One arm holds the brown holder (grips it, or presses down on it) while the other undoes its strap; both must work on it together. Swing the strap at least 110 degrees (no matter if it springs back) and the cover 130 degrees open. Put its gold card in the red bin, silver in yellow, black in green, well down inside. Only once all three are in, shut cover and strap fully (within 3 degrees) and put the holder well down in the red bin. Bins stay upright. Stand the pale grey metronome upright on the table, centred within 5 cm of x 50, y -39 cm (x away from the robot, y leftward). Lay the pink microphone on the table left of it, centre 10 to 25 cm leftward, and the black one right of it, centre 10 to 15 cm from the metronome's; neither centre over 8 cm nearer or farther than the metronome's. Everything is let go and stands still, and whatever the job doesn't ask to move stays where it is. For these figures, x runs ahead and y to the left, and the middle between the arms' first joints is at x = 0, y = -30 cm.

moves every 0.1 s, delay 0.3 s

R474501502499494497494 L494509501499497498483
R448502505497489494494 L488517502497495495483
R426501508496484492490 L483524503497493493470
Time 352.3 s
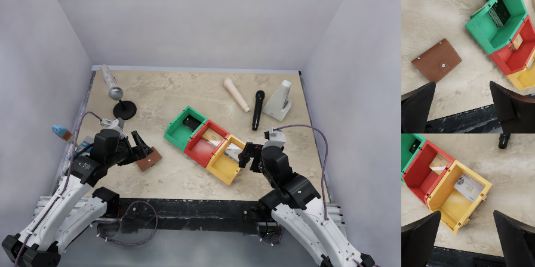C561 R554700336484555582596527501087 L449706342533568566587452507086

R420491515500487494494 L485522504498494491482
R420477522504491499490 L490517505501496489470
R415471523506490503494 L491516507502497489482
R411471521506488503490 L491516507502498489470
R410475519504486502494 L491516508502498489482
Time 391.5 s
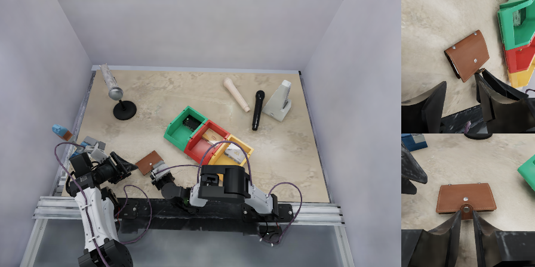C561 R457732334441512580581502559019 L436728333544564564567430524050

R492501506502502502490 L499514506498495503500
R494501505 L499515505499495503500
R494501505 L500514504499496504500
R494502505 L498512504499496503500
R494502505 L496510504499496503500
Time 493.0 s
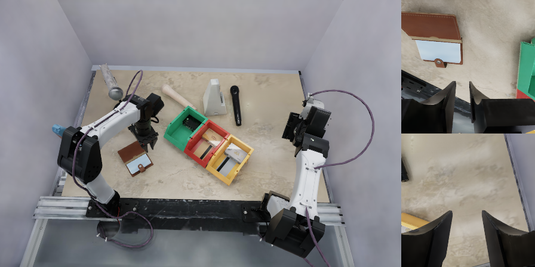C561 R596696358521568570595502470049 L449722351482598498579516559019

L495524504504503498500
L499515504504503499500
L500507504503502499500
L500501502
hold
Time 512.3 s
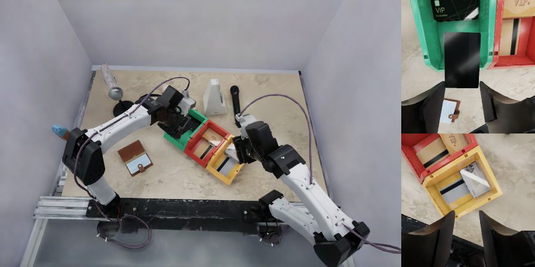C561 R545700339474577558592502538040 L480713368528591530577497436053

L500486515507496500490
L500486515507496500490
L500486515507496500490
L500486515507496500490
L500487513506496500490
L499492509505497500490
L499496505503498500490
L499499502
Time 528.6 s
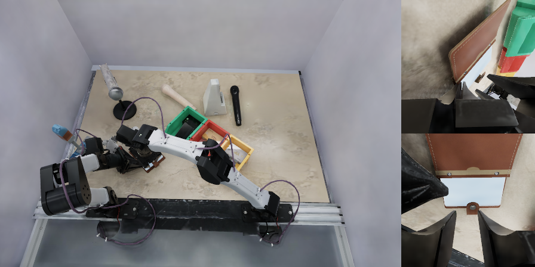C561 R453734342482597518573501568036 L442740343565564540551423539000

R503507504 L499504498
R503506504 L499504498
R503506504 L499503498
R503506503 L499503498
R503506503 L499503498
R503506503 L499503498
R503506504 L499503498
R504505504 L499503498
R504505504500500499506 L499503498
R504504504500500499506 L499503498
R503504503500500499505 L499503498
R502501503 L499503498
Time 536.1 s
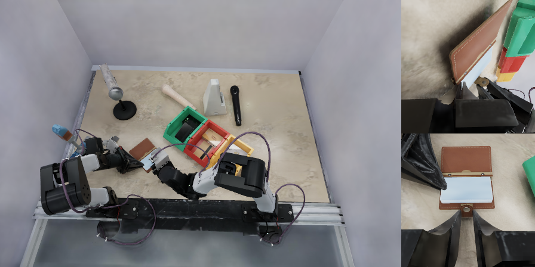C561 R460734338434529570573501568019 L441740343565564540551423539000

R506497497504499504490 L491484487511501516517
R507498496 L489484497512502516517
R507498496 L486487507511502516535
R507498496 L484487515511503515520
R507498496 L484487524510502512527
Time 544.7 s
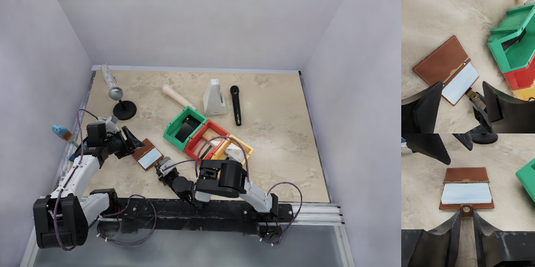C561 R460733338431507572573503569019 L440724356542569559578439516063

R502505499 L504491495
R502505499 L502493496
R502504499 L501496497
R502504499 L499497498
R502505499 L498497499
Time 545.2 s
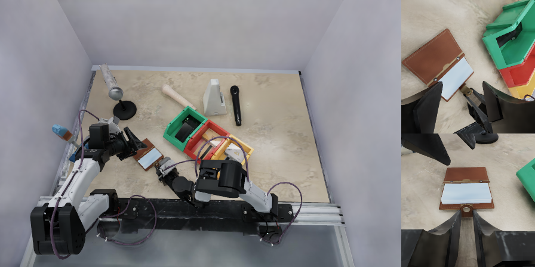C561 R460733338431507572573503569019 L442722353541569559577439517063

R502505499 L498496500
R502504499 L499496500
R502504499 L498496500
R502504499 L498496500
R502504499 L499496500
R502505499 L499496500
R502504499 L499496500
R502504499 L499496500
R502504499 L499496500
R502504500 L499496500
R502504500 L499497500
R502504500
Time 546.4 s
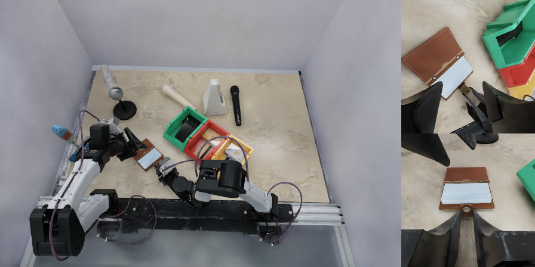C561 R460733338431507572572503569019 L442722353541570559577439519063

R502504500
R502504500
R502504500 L499498501
R500498501 L490500496
R499491502499500497490 L480502492
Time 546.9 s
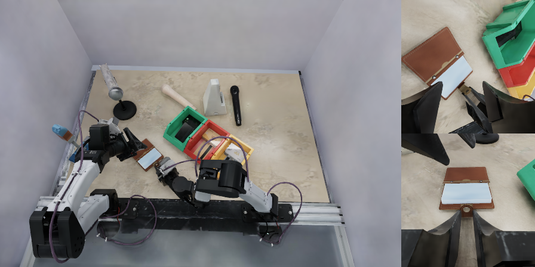C561 R460733338431507572572503569019 L442722353540570559577439519063

R497485503499500497490 L474505489
R496479504498500497490 L476510487
R496480505 L489511486499506499500
R495477507 L497516488499507498500
R494474509500503504490 L501520490498507498500
R493470510500503505490 L500523492498505497500
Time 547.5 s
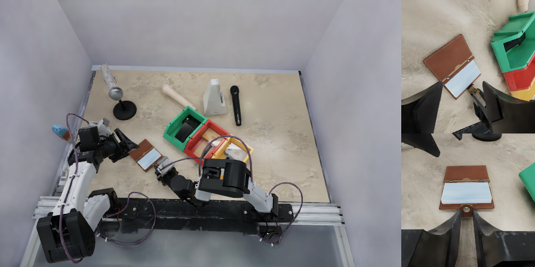C561 R459733337430513570570500571019 L432721352535569563577440523063

R493470510501503506490 L500518495499504498500
R493469511501503507490 L499514498501504498500
R494467512501504508490 L500512500502504498500
R493466512501504509490 L499514500501503498500
R493464513502504509490 L500515499501503498500
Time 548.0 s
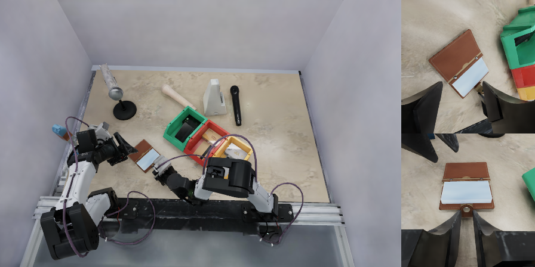C561 R458733337429517569569497572019 L431726350537571560578441522063

R493462514502504510490 L499514499501503498500
R494462514502505511490 L500512499502503498500
R495462514502505511490 L501509498501503497500
R495463514502506511490 L502507497501503497500
R496462513502506512490 L503506497501503497500
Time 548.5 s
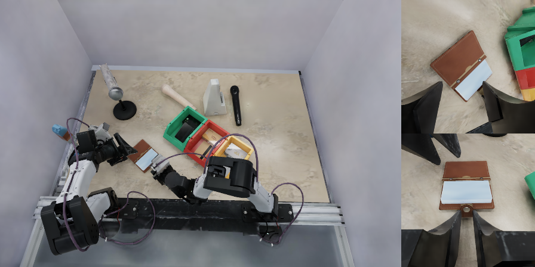C561 R457733337429519567568496573019 L430730351537571560578441522063

R496462513503506512490 L503505497501503497500
R496462513503506512490 L504505497501503497500
R497462513503506512490 L504506496500502497500
R496462513503506512490 L503506496500502498500
R496462513503506512490 L503506496500502498500
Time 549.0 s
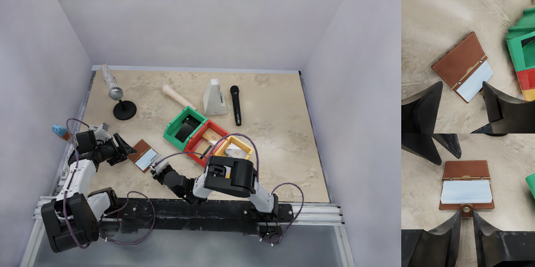C561 R457733337429520567568496573019 L430730351538570560578441520063

R496462513503506512490 L503506496500502497500
R496462513503506512490 L503506496500502498500
R496462513503506512490 L503506496500502497500
R497464513502505511490 L503506496500502498500
R498470511502505510490 L503506496500502498500
R500480509502504507490 L503506496500502497500
R501490506501504505490 L503506496500502497500
R502494505501503503490 L503506496500502497500
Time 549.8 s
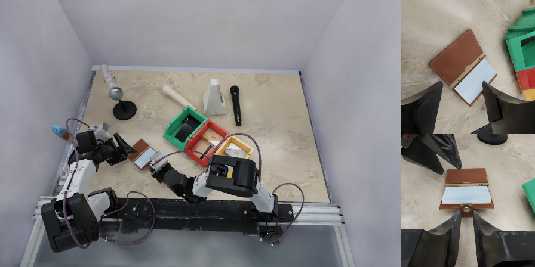C561 R455726339428515568569500572019 L430730351538570560578441520063

R502494505501503503490 L503506496500502498500
R502494505501503503490 L503506496500502498500
R502494505501503503490 L503506496
R502494505501503503490 L503504497
R502495504501503503490 L503504497
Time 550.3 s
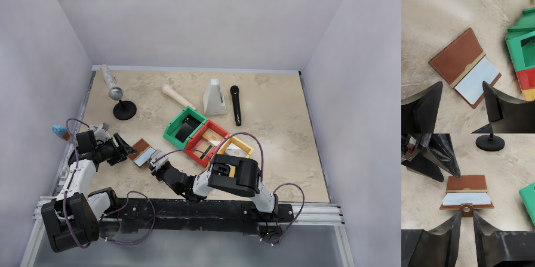C561 R455725339428514569569500572019 L430730351538570560578440520063

R502496504501503503490 L503504497
R502498503 L503504497
R502500502 L503504497
R501502501 L503504497
R501503501 L503504497
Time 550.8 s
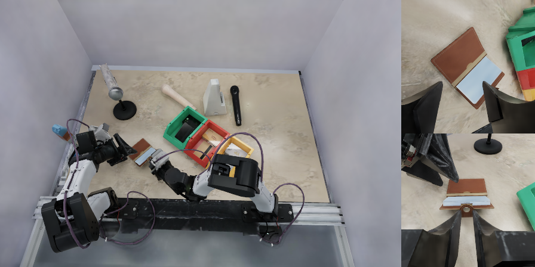C561 R455723340430511570571502571019 L430730351538570560578440520063

R501503500 L503504497
R501504500 L501502498
R501504500
R501504500
R501504500
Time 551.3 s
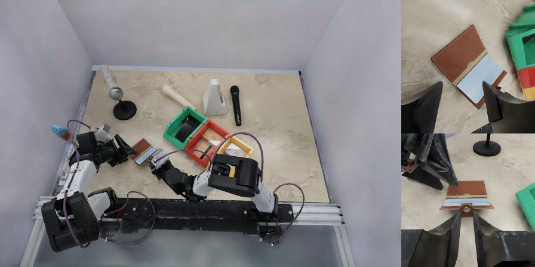C561 R455722340430510570571502570019 L430731350540570559577440519063

R501504500
R504509497
R507515495
R509521492
R511530489499499497490
R513538489499499495490
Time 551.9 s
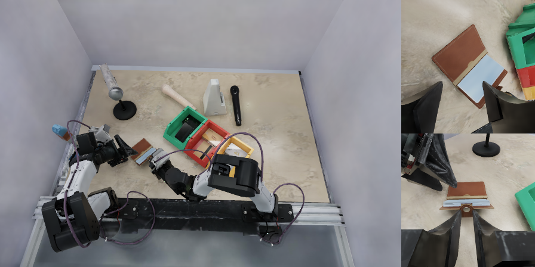C561 R455721341430508571572503570019 L430731350540570559577439519063

R513542488498499494490
R511540488498499494490
R509537487498498495490
R508534488499498496490
R507533489499498496490
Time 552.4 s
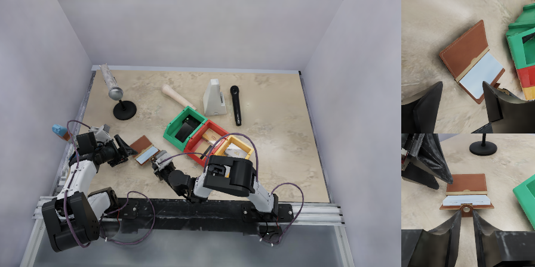C561 R457727341432507573573504568019 L430731350540570559577439519063

R507528489499498496490 L502500502
R506523489499497495490 L504501503
R506517489499498496490 L507502506
R506517489499497495490 L509502509
R506518489498497495490 L509503509
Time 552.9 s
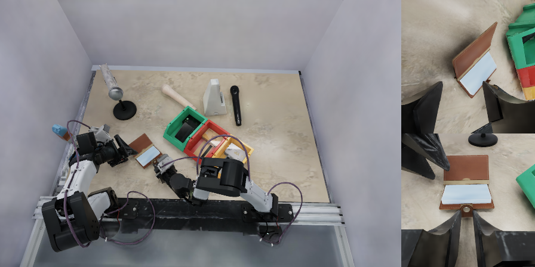C561 R458732340432507573573504568019 L430731350540570560577439519063

R506519489498497495490 L504503508
R506519489498497495490 L502502508500497501500
R506519489498497494490 L503502508500497501500
R506519489498497494490 L505503508499497502500
R506519489498497495490 L505504508499497502500
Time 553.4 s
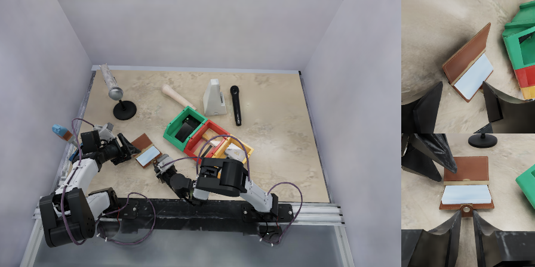C561 R458732340432506573573504568019 L433732353543568559577438517063

R506519489498497495490 L502503507499497502500
R506519489498497494490 L499502506499496502500
R506518489498497495490 L498501504500497502500
R506519489498497495490 L498501504500497502500
R506519489498497494490 L499501503500498502500
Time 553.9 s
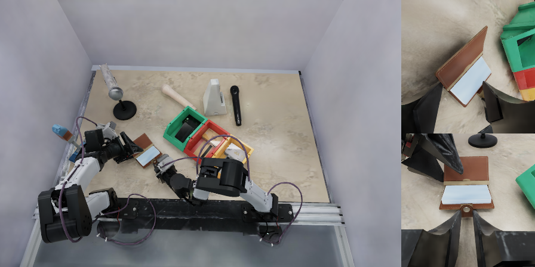C561 R458732340432506573573504568019 L435732354543569559576438517063

R506519489498497494490 L499501503500498502500
R506519489498497495490 L499501502499498502500
R506519489498497495490 L499502502499498502500
R506519489498497494490 L499502502499498502500
R506519489498497494490 L499501502499498502500
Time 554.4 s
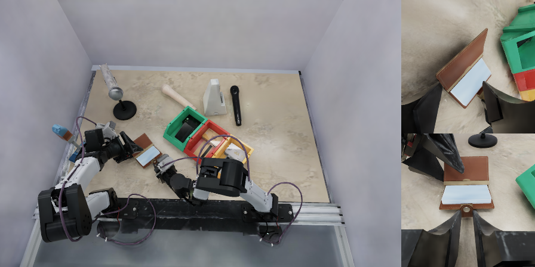C561 R458732340432506573573504568019 L435732355543568559576438517063

R506519489498497494490 L499501502500498502500
R506519489498497494490 L499501502500498502500
R506519489498497495490 L499501502500498502500
R505517490499497495490 L499501502499498502500
R503513492499498496490 L499501501499498502500
R502512494499498496490
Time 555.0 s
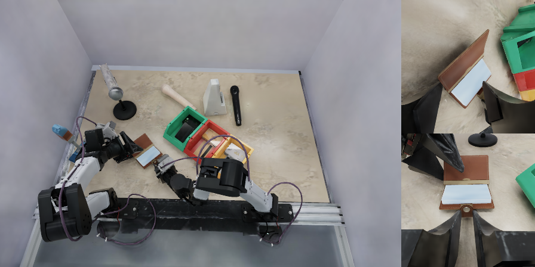C561 R459733340432508573573503568019 L435732355543568559576438517063

R502512494499498496490 L499501501
R502512494499498496490
R502512494499498496490
R502512494499498496490
R502512494499498496490
R502512495499498497490
R502511496499499497490
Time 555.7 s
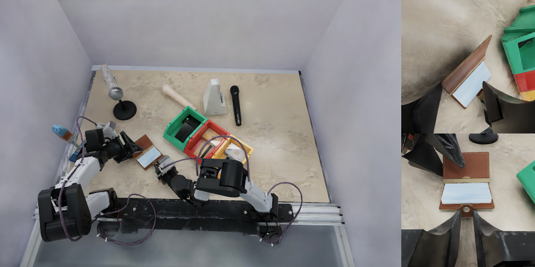C561 R459733339431508572573503568019 L435733355542569559577438518063

R502511497499499497490
R502511497499499496490
R502511497499499496490
R502510497499499496490
R502510498499499496490 L502497505
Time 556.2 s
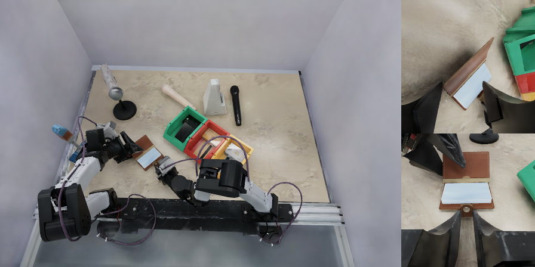C561 R459733339431507572573504569019 L435733355540570559577439519063

R502510498499499496490 L504496510
R502510498499499496490 L504491511
R502510498499499496490 L503486512
R502510497499499496490 L502477512
R502510498499499496490 L503475508
R501510498499499496490 L508473498500499499500
R501510498499499496490 L512471491499499497500
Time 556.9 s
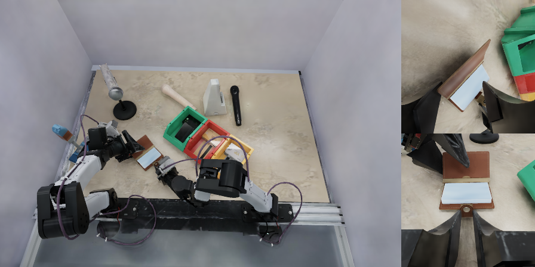C561 R459733338431508572573504569019 L437731357541570559577439519063

R501510498499499496490 L517475483494499493500
R501509498499499496490 L519480478490499489500
R501510498500499496490 L516494476485500485488
R501510498500499496490 L514503474484501483488
R501510498499499496490 L509509476484502482472
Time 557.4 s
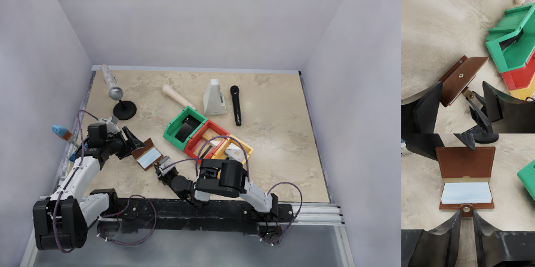C561 R459733338431508572573504569019 L441723355542569559575437519063

R501509498499499496490 L504515478485502481479
R501509498499499496490 L501519479485502483474
R501509498499499496490 L502519479488503484487
R501509498499499496490 L505514483493504487485
R501509498500499496490 L505512486496504489493
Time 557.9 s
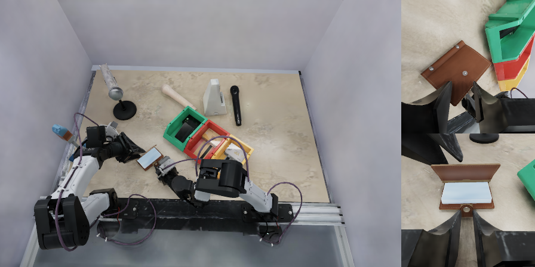C561 R459733338431508572573504569019 L442727349553570548564430533028

R501509498500499496490 L505510489498504491491
R501509498499499496490 L503508493499504493495
R501509498500499496490 L502506494500503493500
R501509498500499496490 L502506495500503494493
R501509498499499496490 L502506494500503493493
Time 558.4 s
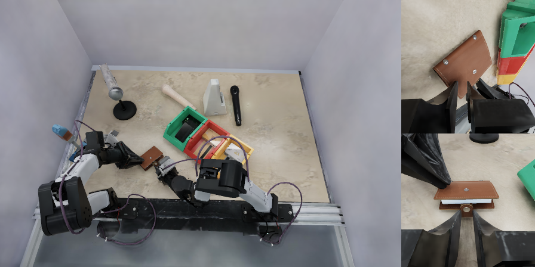C561 R459733338431508572573504569019 L442734344559570540558428539008

R501509498500499496490 L503506494500503493500
R501509498500499496490 L502504495500502494500
R501509498499499496490 L503501495501502495500
R501509498500499497490 L503501495500502496500
R501508498500500497490 L502501495500502497500
